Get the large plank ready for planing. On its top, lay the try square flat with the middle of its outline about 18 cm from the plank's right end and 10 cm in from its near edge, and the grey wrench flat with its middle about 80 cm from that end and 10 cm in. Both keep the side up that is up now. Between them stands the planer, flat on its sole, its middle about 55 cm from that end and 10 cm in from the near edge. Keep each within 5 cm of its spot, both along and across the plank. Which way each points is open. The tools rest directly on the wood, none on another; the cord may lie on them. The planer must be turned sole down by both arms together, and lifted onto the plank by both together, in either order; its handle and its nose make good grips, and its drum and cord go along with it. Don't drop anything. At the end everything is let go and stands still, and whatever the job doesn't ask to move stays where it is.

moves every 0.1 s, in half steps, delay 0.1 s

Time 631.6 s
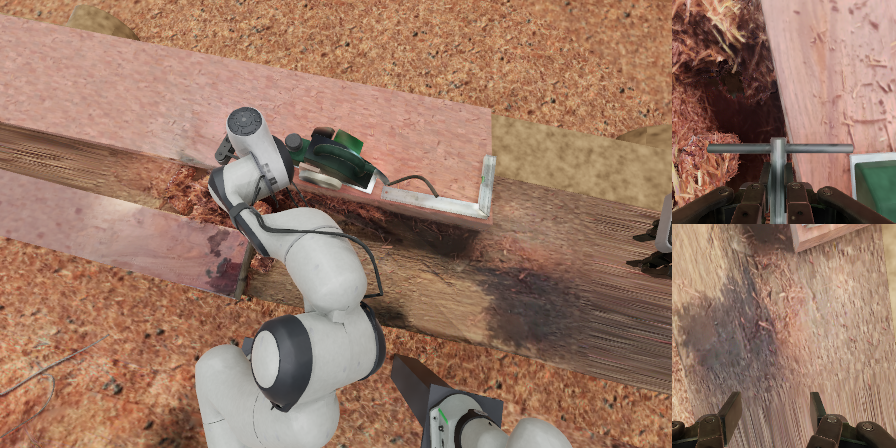C577 R667679274500600500541500591059e623602164 L438728341487599508541497591013e490625231

L460502607499480515490
L458506609499480515490
L458508617501478512490
L463510602501482512490
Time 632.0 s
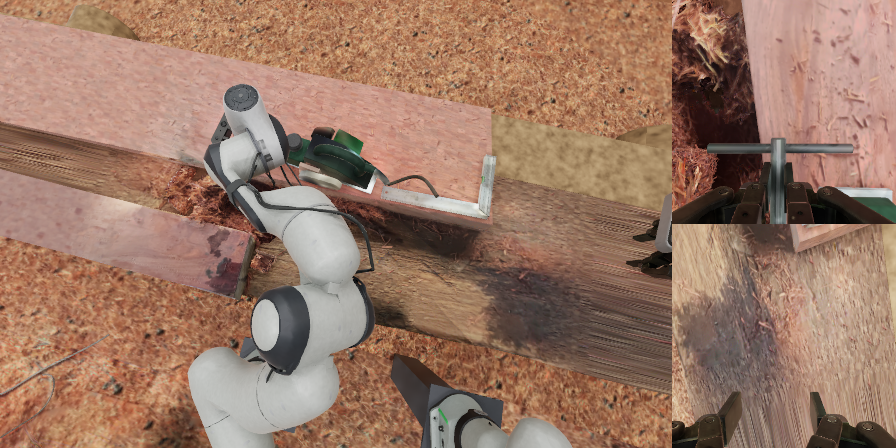C577 R667679274500600500541500591059e623602164 L434728353486599507533498594013e487631241

L464528598499482513490
L468542591498484511490
L474550587500484510490
L478544570500488510490
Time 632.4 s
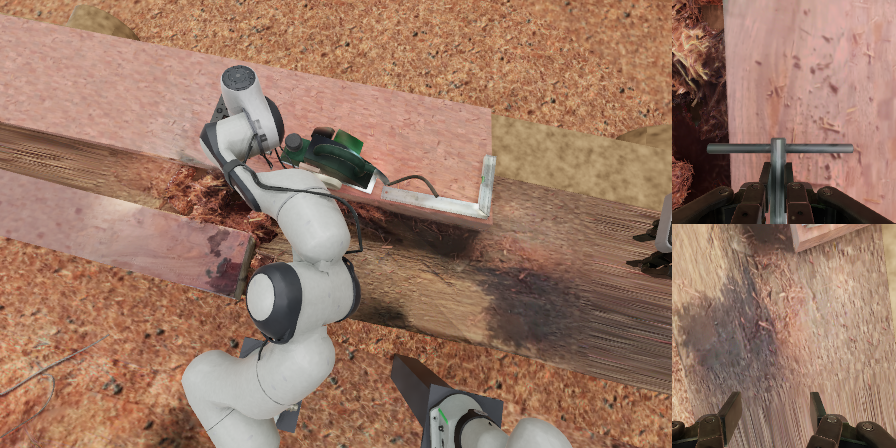C577 R667679274500600500541500591059e623602164 L430729363484599505525499597013e483638250

L483548553500492508490
L490550537499494506490
L496550529501496506490
L495546526501496506490
